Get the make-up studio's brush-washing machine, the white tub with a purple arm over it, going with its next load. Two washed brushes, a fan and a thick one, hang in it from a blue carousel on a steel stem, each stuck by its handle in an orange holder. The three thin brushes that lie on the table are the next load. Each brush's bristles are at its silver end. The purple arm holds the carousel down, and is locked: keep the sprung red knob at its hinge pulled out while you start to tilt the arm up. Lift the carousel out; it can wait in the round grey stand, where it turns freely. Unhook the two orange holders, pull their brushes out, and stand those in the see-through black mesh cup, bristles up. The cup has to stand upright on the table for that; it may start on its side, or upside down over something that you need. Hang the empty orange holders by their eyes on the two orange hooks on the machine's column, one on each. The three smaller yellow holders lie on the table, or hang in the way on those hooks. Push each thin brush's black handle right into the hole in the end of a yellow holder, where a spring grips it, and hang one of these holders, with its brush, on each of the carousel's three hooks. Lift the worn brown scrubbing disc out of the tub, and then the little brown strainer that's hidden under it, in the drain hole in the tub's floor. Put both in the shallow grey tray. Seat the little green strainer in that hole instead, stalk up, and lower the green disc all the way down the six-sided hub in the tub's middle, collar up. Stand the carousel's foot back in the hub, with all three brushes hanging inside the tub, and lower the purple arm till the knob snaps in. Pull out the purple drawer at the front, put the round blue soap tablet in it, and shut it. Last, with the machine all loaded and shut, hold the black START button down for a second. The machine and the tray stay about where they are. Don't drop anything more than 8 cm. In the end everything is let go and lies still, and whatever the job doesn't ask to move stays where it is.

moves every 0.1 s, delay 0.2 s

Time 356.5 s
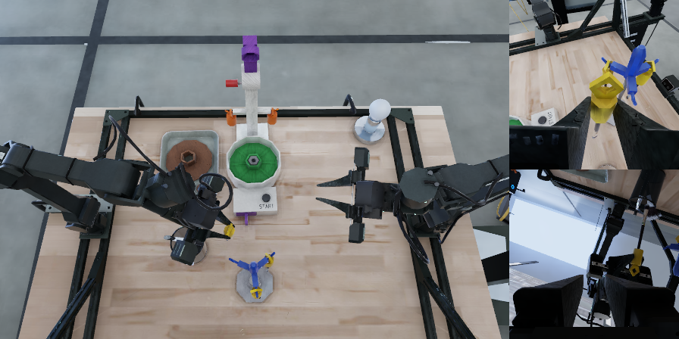C565 R532677320405526519491534406023 L486689302576561479467509406021

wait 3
L495517488499501507490
L483547469499504519490
L478556465500505523490
L486533481501503514490
L496508497500500504490
hold
hold
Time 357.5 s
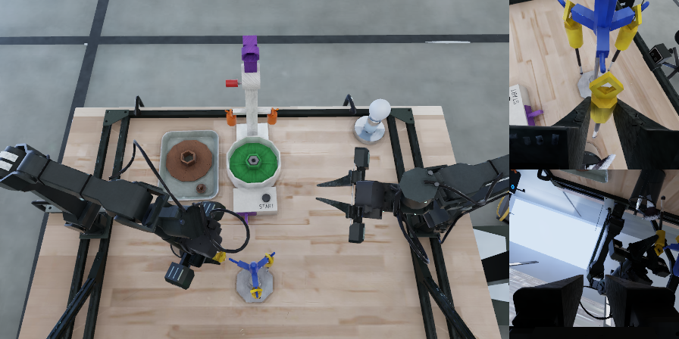C565 R532677320405526519491534406023 L480705292559577475462500408021

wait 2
L504502498
L507503497
L509504497500501499490
L508504497
L507503497
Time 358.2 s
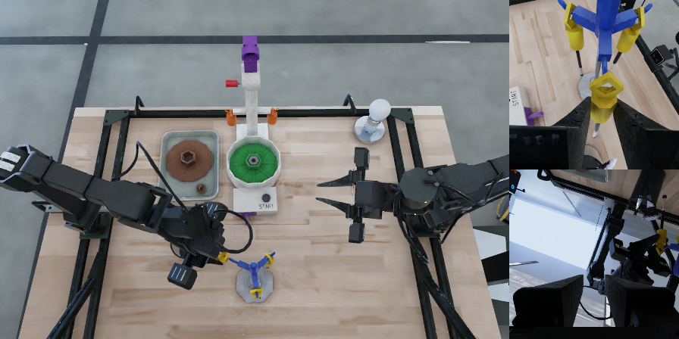C565 R532677320405526519491534406023 L481706292559577475462500408021

L506503498499500497490
L506503498498500495490
L505503498498500494490
L505501498498500494490
L504502498498500495490
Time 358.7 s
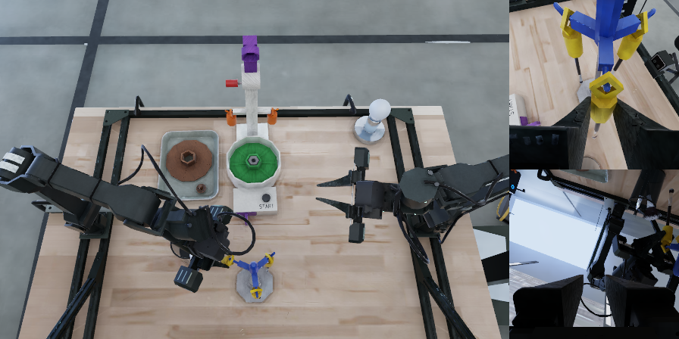C565 R532677320405526519491534406023 L485708290563573474461500408021

L504502499498500496490
L504501499497500495490
L504501498497500493490
L504501498497500492490
L504502499497499492490
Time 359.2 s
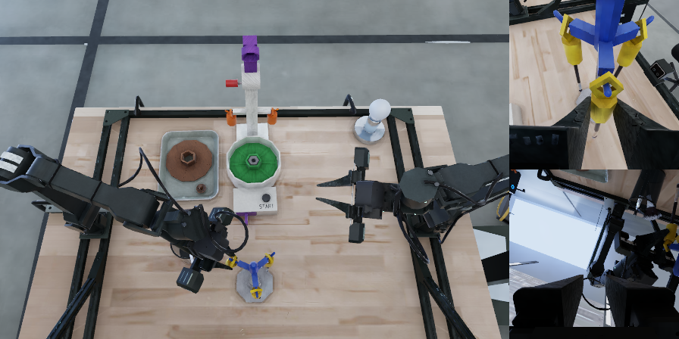C565 R532677320405526519491534406023 L487709290569566471461500408021

L503501499498500495490
L503501499498500495490
L504501498497500493490
L504502499496500491490
L503501499497500494490
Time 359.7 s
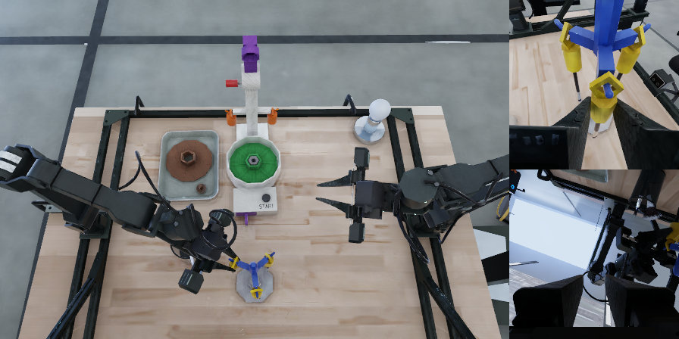C565 R532677320405526519491534406023 L489709289577556468461501408021

L501501500
hold
hold
hold
hold
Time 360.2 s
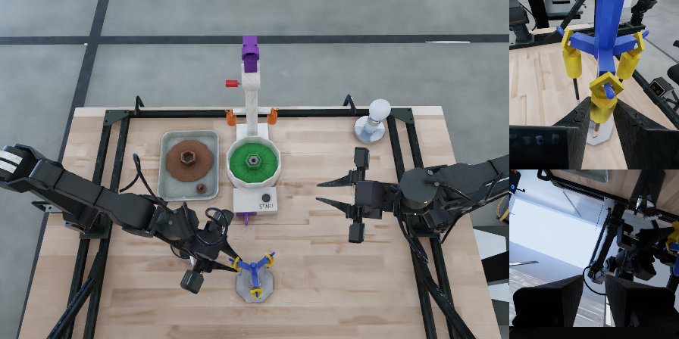C565 R532677320405526519491534406023 L490709288580549466461500408021

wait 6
L500500500501500500517
L500501500501500501517
L500500500500500500515
hold
hold
hold
hold
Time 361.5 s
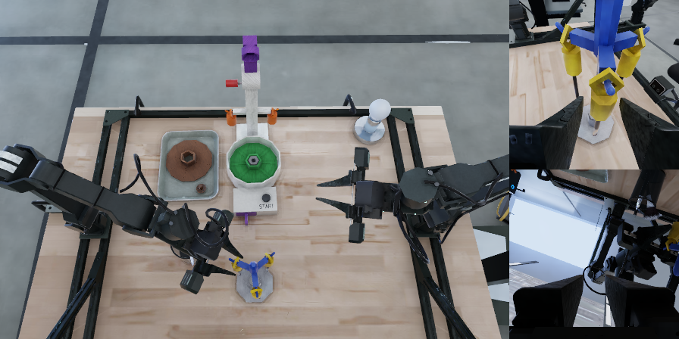C565 R532677320405526519491534406023 L489710288580550467461500408037

L496496502
L492494504
L490493504
L494497503
L490489504
L485482506
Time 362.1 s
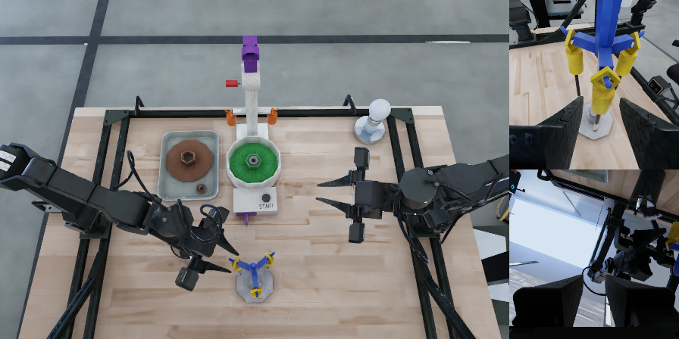C565 R532677320405526519491534406023 L487708290580549467462500408037

L486479506
L490481504
L495489502
L499495500
hold
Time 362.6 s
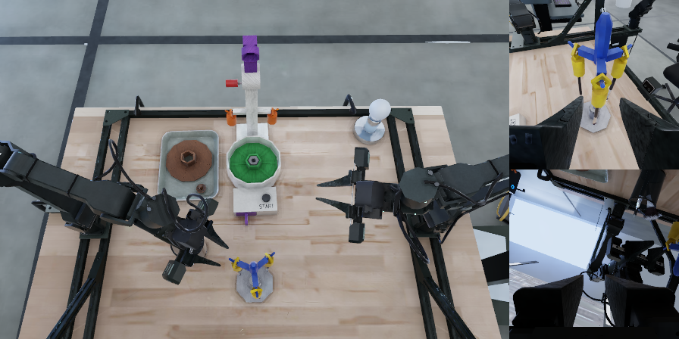C565 R532677320405526519491534406023 L482700292580549467462500408037

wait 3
L507494496500492501500
L514488492500485503500
L517484491500480501500
L517484492500480500500
L517484491500480498500
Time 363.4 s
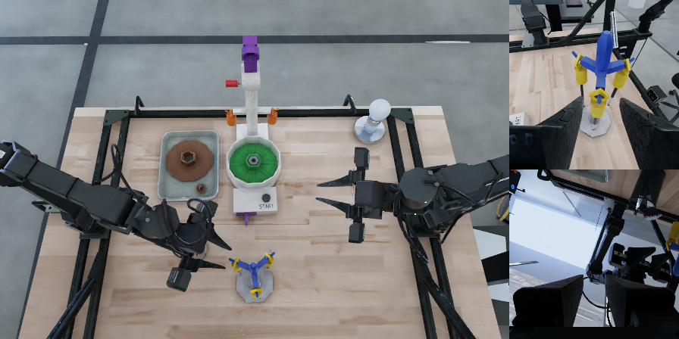C565 R532677320405526519491534406023 L485696289583551477474500404037

L517484493500479497500
L516485492499480495500
L515485492499481494500
L509491496499489496500
L503497499500496499500
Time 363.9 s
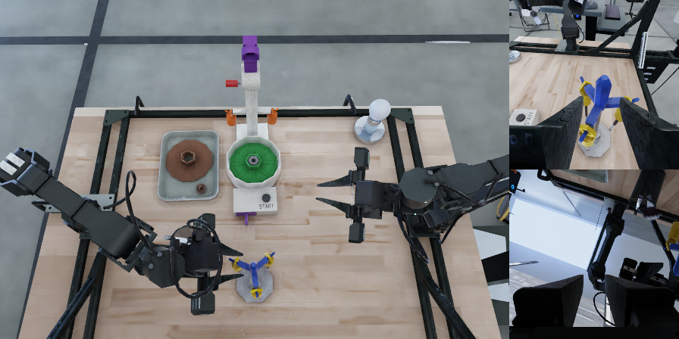C565 R532677320405526519491534406023 L493689285588546507507501400037

hold
hold
hold
hold
L502503501
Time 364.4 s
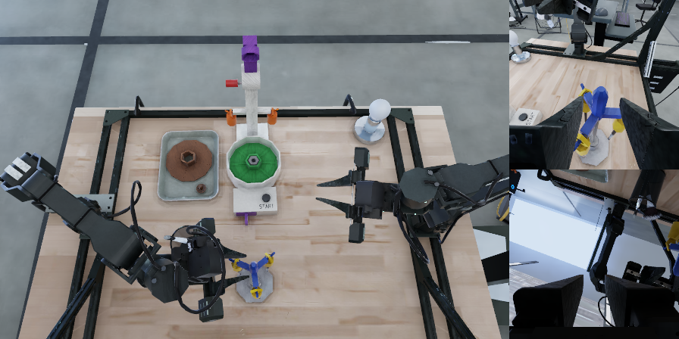C565 R532677320405526519491534406023 L495687284589544513514500401037

L504505501
L505507501
L504506500
L503505500
L503505501
L503504500
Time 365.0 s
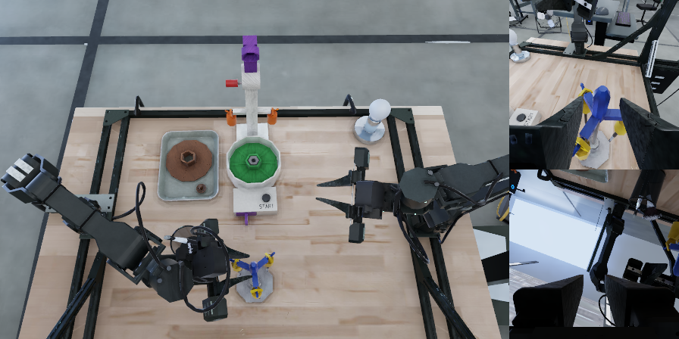C565 R532677320405526519491534406023 L496690284589544513515500401037

L503503500
L503504501
L503504501
L503504501
L503504500
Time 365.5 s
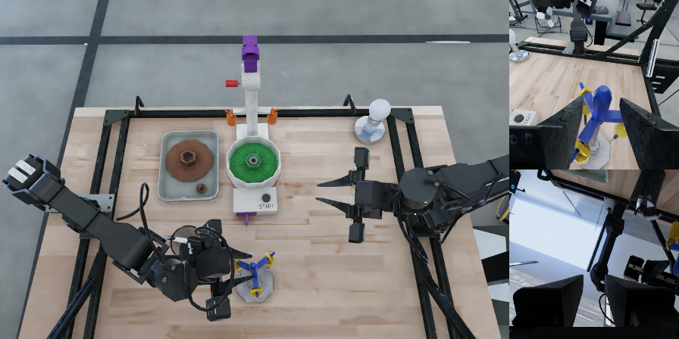C565 R532677320405526519491534406023 L498691285589544513514500401037

L503504500
L503505500
L503505501
L503504500
L502503500
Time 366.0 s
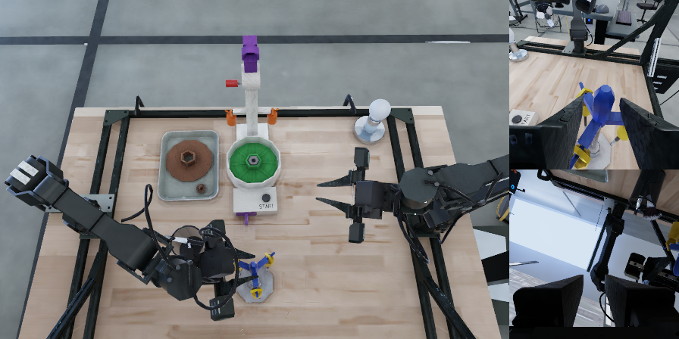C565 R532677320405526519491534406023 L499693285589544513515500401037

L501502500
hold
hold
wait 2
L500500499500501500463
L500500500500500500463
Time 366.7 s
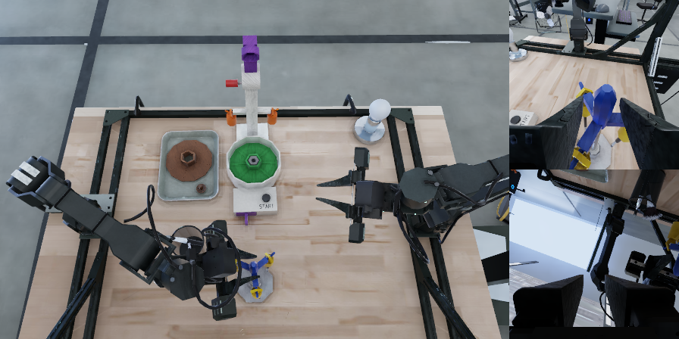C565 R532677320405526519491534406023 L500694285589544513514500401037

L500500500500500500476
L500500500500500500484
L500500500500500500484
L500499500500500500483
L499490500
L500480500
L500471501
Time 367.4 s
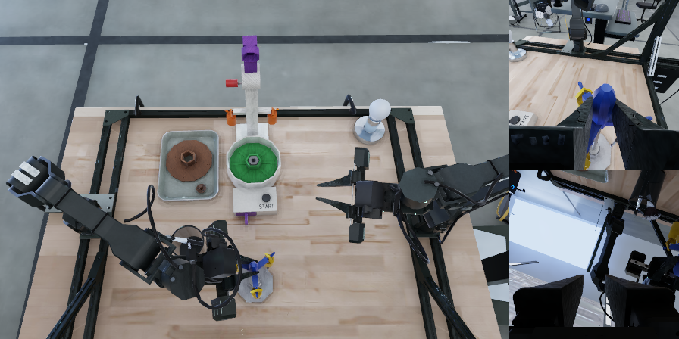C565 R532677320405526519491534406023 L500694285588545513514500401018

L499469501
L499462500
L499458501
L499462501
L499469500
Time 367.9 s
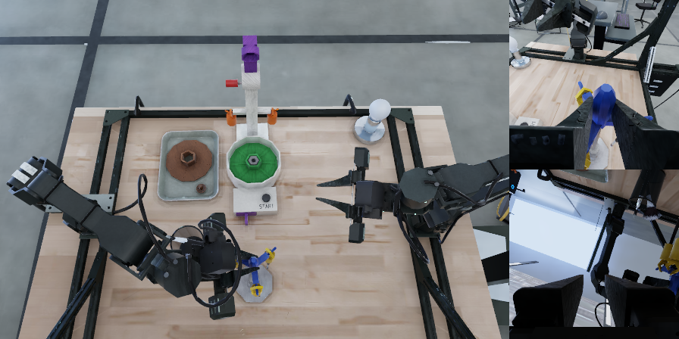C565 R532677320405526519491534406023 L500680285588545513514501401018

L500484500
L500494500
hold
hold
L500498500
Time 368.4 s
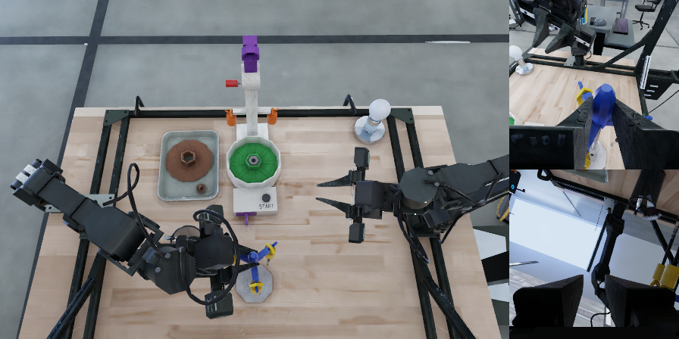C565 R532677320405526519491534406023 L500670285588545513514501401018

L500498500
L500498500
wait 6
L502500504
L506502514500500501490
L512506529500499503490
L517509543500499503490
L519510555500499503490
L518511566500499503490
